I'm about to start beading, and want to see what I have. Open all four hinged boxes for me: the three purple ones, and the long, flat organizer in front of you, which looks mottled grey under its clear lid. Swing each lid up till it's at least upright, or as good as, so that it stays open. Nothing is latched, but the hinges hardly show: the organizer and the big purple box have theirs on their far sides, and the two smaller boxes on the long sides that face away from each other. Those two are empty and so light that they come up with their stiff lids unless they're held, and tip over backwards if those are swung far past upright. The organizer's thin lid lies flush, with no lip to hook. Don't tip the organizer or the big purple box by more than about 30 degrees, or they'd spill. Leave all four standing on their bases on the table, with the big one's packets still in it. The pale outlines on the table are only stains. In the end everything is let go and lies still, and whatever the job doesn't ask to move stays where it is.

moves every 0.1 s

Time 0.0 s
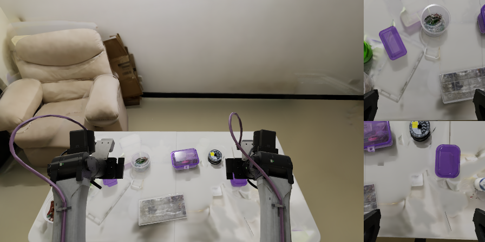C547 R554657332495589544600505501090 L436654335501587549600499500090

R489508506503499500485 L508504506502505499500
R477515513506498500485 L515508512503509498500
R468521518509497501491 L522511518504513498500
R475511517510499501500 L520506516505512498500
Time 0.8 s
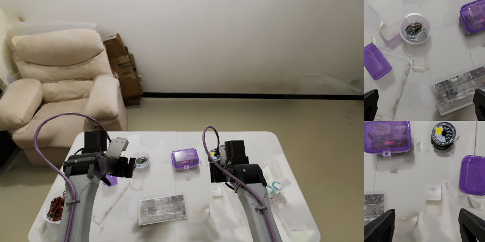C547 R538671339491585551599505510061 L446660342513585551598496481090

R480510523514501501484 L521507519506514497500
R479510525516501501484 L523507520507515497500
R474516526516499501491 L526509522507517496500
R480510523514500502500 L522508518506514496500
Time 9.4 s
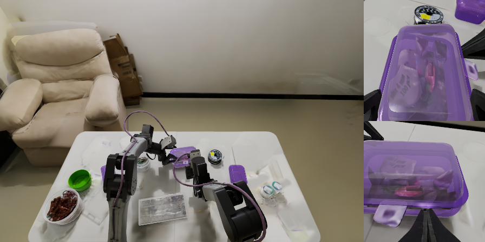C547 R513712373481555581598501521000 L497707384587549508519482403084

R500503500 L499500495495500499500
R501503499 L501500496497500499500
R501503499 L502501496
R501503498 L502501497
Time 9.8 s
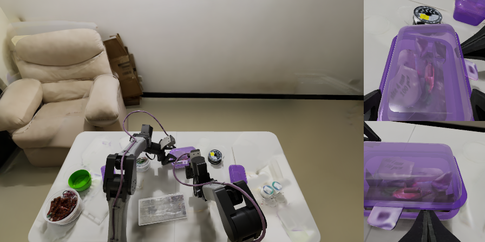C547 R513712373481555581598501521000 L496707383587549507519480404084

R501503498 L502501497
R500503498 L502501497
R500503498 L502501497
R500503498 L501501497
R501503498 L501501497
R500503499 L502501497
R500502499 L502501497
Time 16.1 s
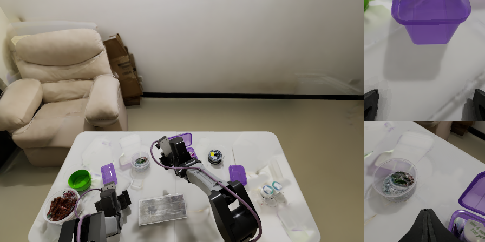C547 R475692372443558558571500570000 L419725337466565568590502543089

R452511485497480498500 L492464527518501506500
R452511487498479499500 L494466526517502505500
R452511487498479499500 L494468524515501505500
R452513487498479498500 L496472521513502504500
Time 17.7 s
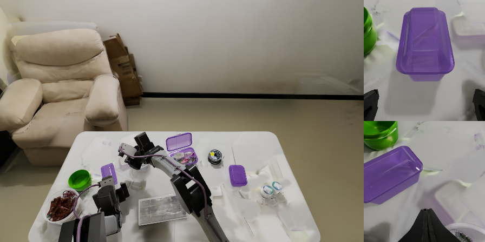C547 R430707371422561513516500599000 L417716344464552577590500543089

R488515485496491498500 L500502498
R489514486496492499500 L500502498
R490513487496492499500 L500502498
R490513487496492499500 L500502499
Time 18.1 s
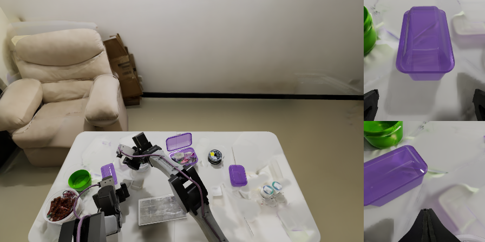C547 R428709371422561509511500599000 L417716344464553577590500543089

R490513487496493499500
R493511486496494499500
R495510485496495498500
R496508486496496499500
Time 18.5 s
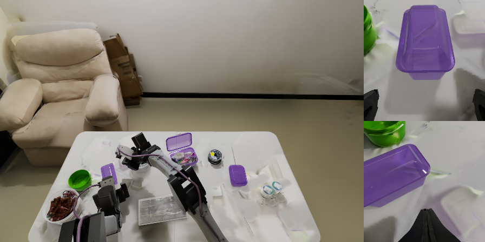C547 R427711370422562507509500600000 L417716344464553577590500543089

R496507488497496499500
R496507488497496499500
R496507488497496499500
R496506489497497499500
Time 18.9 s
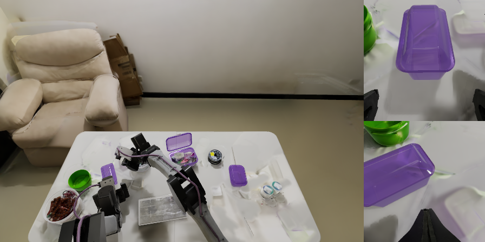C547 R426712369422562504506501600000 L417716344464553577590500543089

R498505492497498499500
R499502497
hold
R501499502
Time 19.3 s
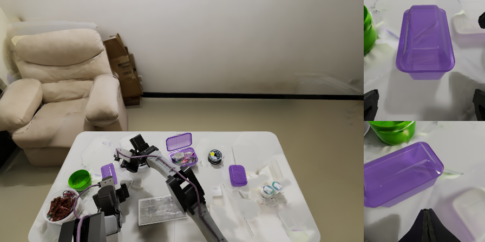C547 R425713367422563501505504600000 L417716344464553577590500543089

R502499501
R502500502
R501500501
R501500501
R499506498502500497490 L498505504503500501500
R496513496504499494500 L496510508505500502500
R493519494506499490500 L494512512507500503494
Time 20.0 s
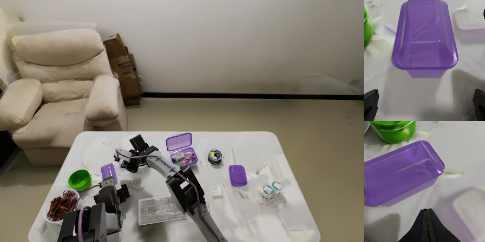C547 R425714367423564502504502600000 L417721344464554576590501543088

R490523492507498488500 L493506515510500504494
R493519493505499490500 L493494514511500504500
R494516495505500490500 L493490515512500505500
R496514498505501490500 L493489516512500505500
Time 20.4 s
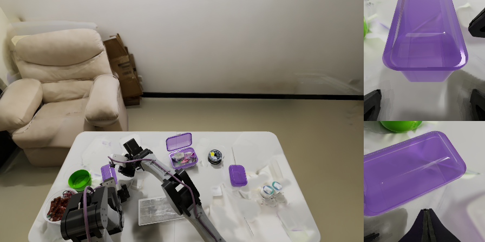C547 R422718364429570502501498600000 L416724347463550578590500543084

R495512500506501491500 L493495514510500505500
R496511498504501492500 L495495510508500504500
R499509498503501494500 L494491510508500504500
R501507500502501496500 L494490510508500504500
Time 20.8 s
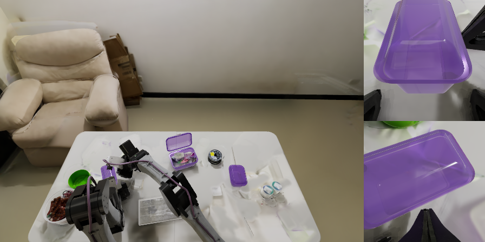C547 R420720363432573504500494600000 L414724350462544581590499543084

R503505502502501497500 L494493510507500504500
R502504502502501497500 L495496509506500503500
R502504502501501497500 L495495508506500503500
R501504501 L496495505505500503500
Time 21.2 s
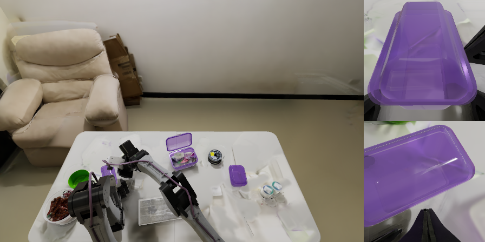C547 R421721363434575505500493600000 L413724353461540583590499543084

R500503501 L497495502504500502500
L498496500502500502492
L499497499502500501492
L499498499501500501484
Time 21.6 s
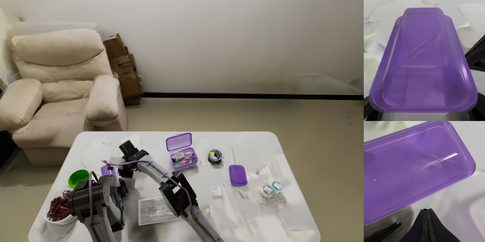C547 R421722363435575505500493600000 L413723354460538584590499543074

R499498499 L499498499501500501484
L499500498500500501484
L500501498500500501484
L501502498499500500484
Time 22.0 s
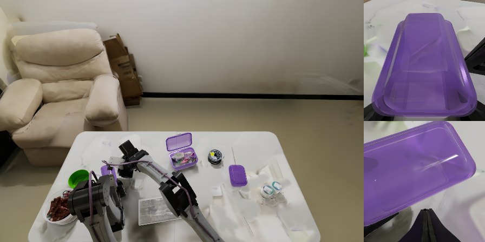C547 R421721363435575505500493600000 L412723354460536584590499543055

L501502497499500500484
L501502497499500500492
L501502497499500500492
L501502498499500500492
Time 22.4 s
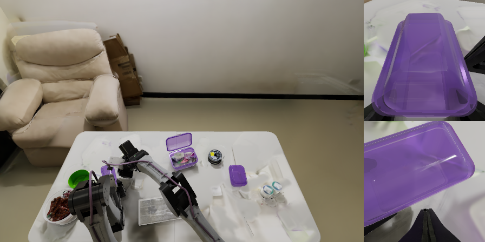C547 R421721363435575505500493600000 L412723354460536584590499543055

L501502499
L500502499
L501502499
L501502499
L501502499
L501502500
hold
L501502500
L501502500
hold
R499498500
R499498501
R494500499
R489501497
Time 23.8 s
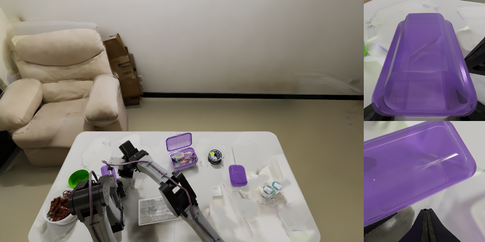C547 R420721363435575505500493600000 L412723354460536584590500543055

R489502497
R491506497
R496510498
R496509498
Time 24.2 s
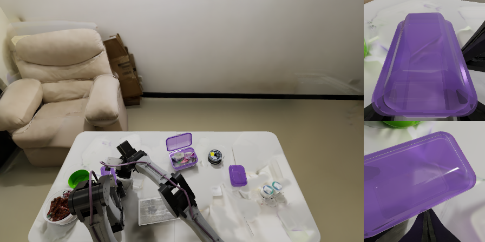C547 R418720362434575505499492600000 L412723354459536584590500544055

R496504499
R497499499
R497496499
R497494499
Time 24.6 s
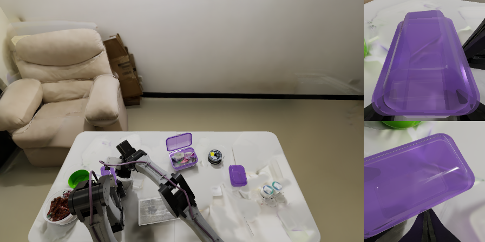C547 R418719362434575505499492600000 L412723354459536584590500544055

R496494498
R496494498
R496495498
R496496498
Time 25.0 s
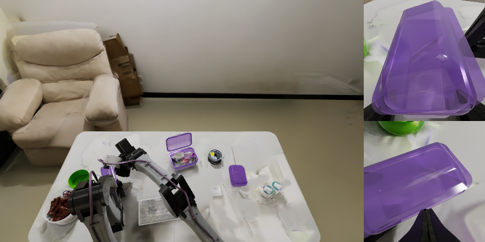C547 R418716363434575506499492600000 L412723354459536584590500544055

R496497497498502501500
R496499498497503502500
R495501497497503503500
R491493498497504505500
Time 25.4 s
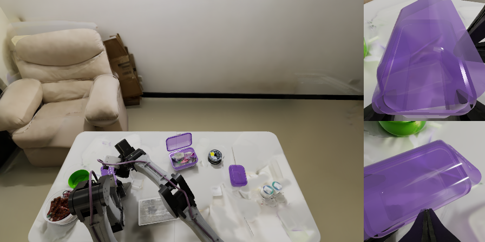C547 R417717362434575505501494600000 L412723354459536584590500544055

R491488500499503506500
R492489499499502505500
R493489498500501504500
R493489498500500504500
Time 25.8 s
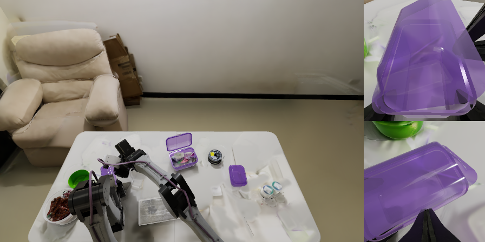C547 R417717362432574506503494600000 L412723354459536584590500544055

R494489498500500503500
R494489497500500503500
R494490497
R495490497
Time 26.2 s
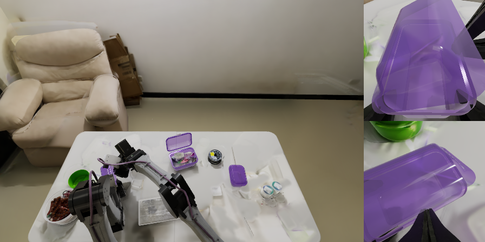C547 R416716362432573506504495600000 L412723354459536584590500544055

R495491497
R496492497
R498494498
R501496502
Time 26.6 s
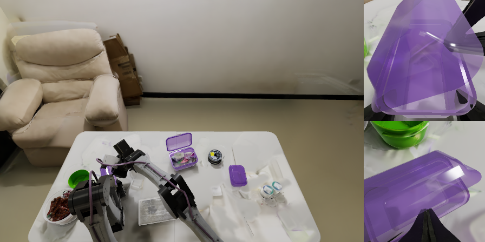C547 R415715361430571506503495600000 L412723354459536584590500544055

R502498502
R503499502
R503499503
R502499502
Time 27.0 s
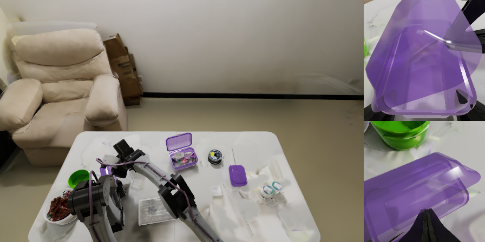C547 R415714361430571506503495600000 L412723354459536584590500544055

R503501502
R503501502
R503501502
R502501502
R502502502
R502502502
R502501502
R502501502
R499501503495505503500
R496500504491510506500
R493498504487513509500
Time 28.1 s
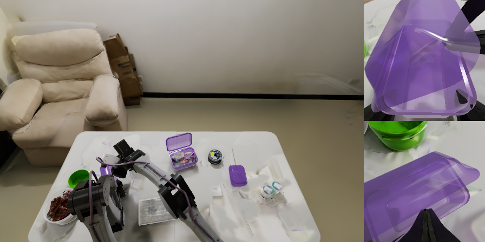C547 R415715361430571506508500600000 L412723354460536584590500544055

R490495504484515511500
R488491506483515512500
R487489506483516513500
R487490506482515513500
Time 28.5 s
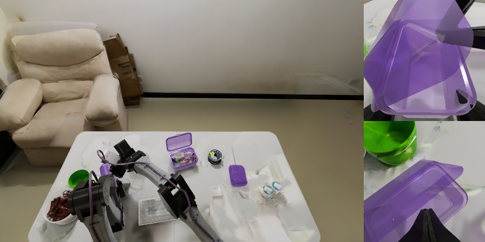C547 R412713362425566506522516596000 L412723354460536584590500544055

R488492507482515512500
R488491507481515512500
R488493507481515511500
R488494507480516510500
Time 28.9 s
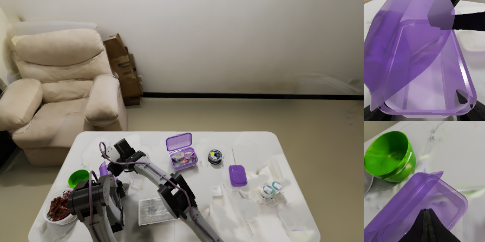C547 R410710362421561507535535587000 L412723354460536584590500544055

R488495506480516510500
R486495505481516509500
R487498503481516508500
R484498500484514507500
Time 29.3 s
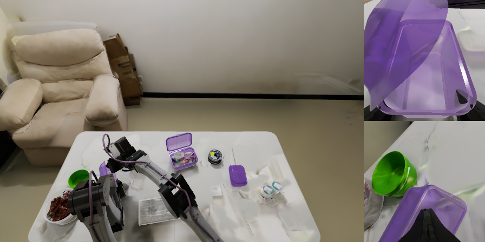C547 R408707364419557509545553572000 L412723354460536584590500544055

R481499498488512506500
R480498497493508505500
R481499498497506504500
R484504499499504503500
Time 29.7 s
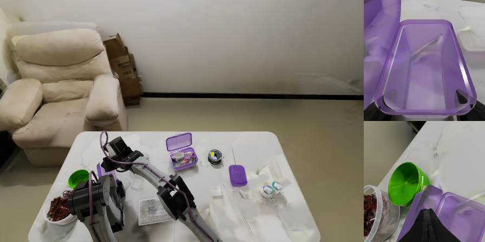C547 R404702362417554511548561564000 L412723354460536584590500543055

R489512502500504501500
R490516502500503500500
R488516501
R486517500500503500500
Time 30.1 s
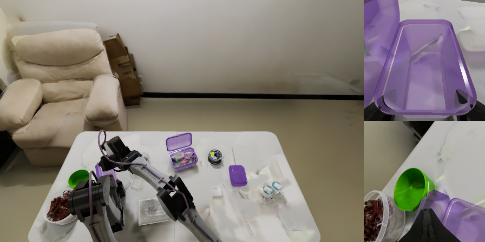C547 R401698362416552513547561563000 L412723354460536584590500543055

R488522498
R492528498499502498500
R495530500498502497500
R497530503499502497500
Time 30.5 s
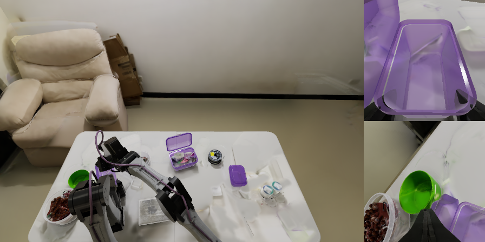C547 R399697361415551513547561563000 L412723354460536584590500543055

R497530503499502497500
R497529503499502497500
R497529503499502497500
R498528502498501497500
R500528500498501496500
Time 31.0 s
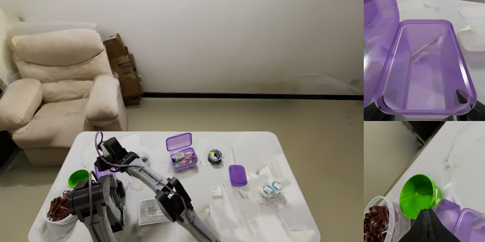C547 R397697361414549514545561565000 L412723354460536584590500543055

R503528500497501495500
R506527500496502494500
R508527500496502494500
R508526499495502493500
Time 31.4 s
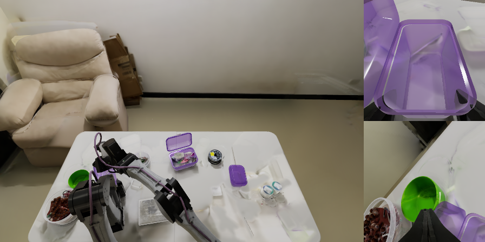C547 R395698361413546514543561566000 L412723354460536584590500543055

R508525499495502493500
R510524499495502493500
R510524499495502493500
R510524499495502493500
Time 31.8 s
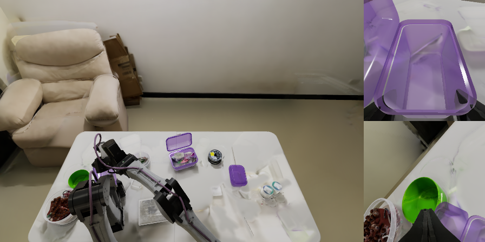C547 R395698360412545514543561566000 L412723354460536584590500544055

R511523500494502492500
R512523500494502492500
R512523500494502492500
R511523500494502492500
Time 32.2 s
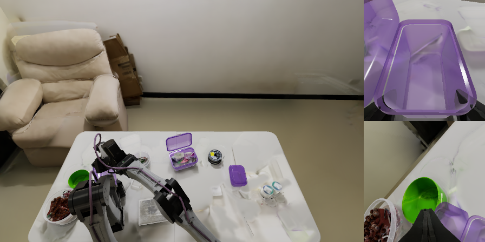C547 R395698360412545515543561566000 L412723354460536584590500544055

R512523500494502492500
R512523500495502492500
R500500500500500500500
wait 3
R501494500
R500487500
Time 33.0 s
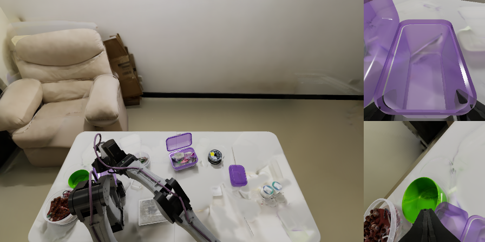C547 R395698360412546515543561566000 L412723354460536584590500544055

R504479502 L500500499500500500517
R508471503 L500500500500500500517
R520467509 L499497501501500500511
R530460514 L498489507505500501500
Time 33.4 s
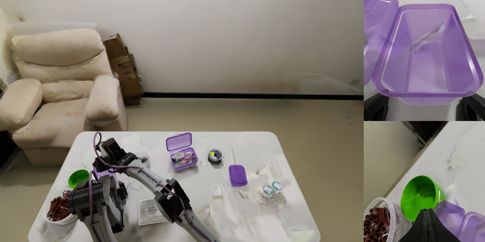C547 R397698361414549514546562564000 L413726352460541582590501544070

R530459514502499503500 L498489507505500501500
R535458504504501502514 L501489501503500500500
R530445491509501506508 L503490495500500499500
R512419489515499512505 L503490495
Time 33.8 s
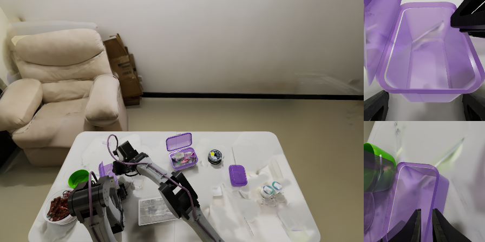C547 R417715361427568511563559550009 L413726351460543581590501543070

R487388501522496521500 L502490497
R474388510523495524500 L500490502503500500500
R476403507520495522500 L500490503504500500500
R478410505518495520500 L500490503504500500500
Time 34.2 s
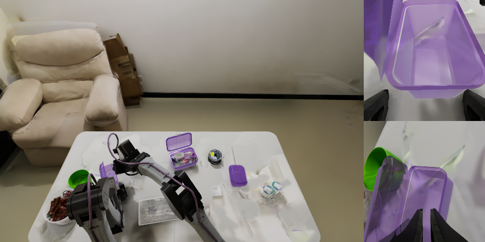C547 R417709362425565515561558553007 L413726350461544581590501543070

R478411504517494519500 L500490503504500500500
R480415503516495518500 L500490503504500500500
R483423504514496517500 L499490503504499500500
R502438498512499512500 L501490498502499500500
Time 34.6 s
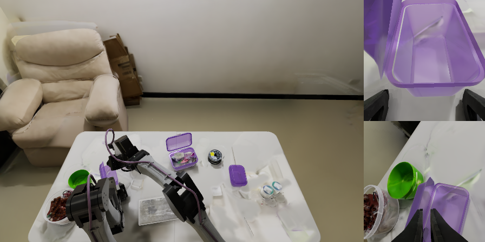C547 R413694362418555519553559561007 L414725349461544581590501543070

R509460497508501507500 L501491497
R525484493505504501505 L503491492499499498500
R533501493503507498505 L505492489496499497500
R543512492502509495500 L506491486495499496500
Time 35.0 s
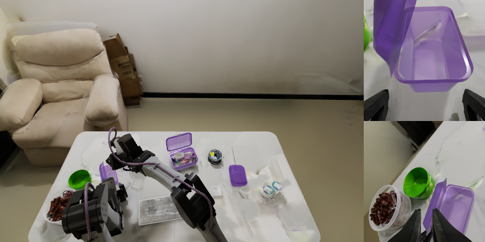C547 R419685357417551522552557564011 L415721347462545581591500542070

R534508499502508496500 L505496489495499497500
R534501502504509497507 L504497488492499496520
R538499504505510497507 L504493489491499496520
R548505500504511495500 L503482490492499496510
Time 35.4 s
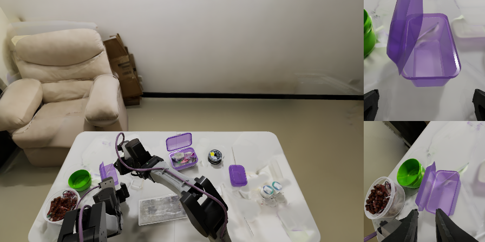C547 R430684353420553527557554562017 L417715344463548580591500542089

R537504503503510496500 L502487493493499496500
R537504504504510496507 L507487498492504497494
R540507503504510495507 L512484501492509498494
R549511498503511493500 L515472505494514499500
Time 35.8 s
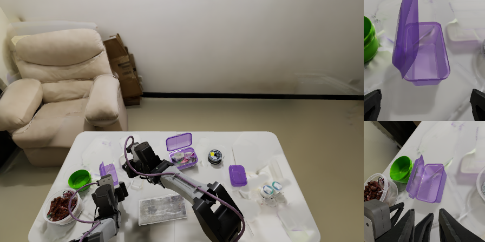C547 R441683350423554534562550560023 L419708343467552579592499539084

R539509502502510495500 L512475507497513500500
R539507503503510495507 L520480506496514500492
R541509502503510495507 L528485504494515500492
R549514498502511493500 L534478506496517501500
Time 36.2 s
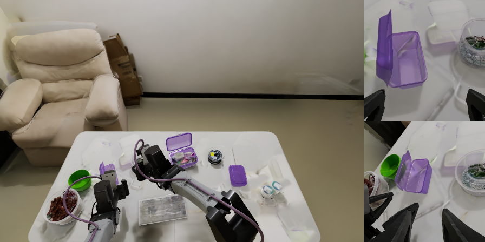C547 R453682348428556541568547557029 L426702345479555581597500525077

R539512501502510494500 L526477508499514501500
R539510501502510494507 L527480507499513501493
R542513500502510494507 L531483507499514501493
R551517498501511493500 L538479509500517502500
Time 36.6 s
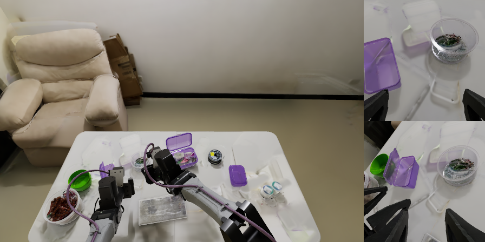C547 R464682346432556548573543553035 L437698345492557582600500510070

R541515500501510494500 L528478509502513502500
R540513500501509494507 L528479509502512502493
R543516498501509493507 L532481509501513502493
R551519496500511492500 L540480510502516502500
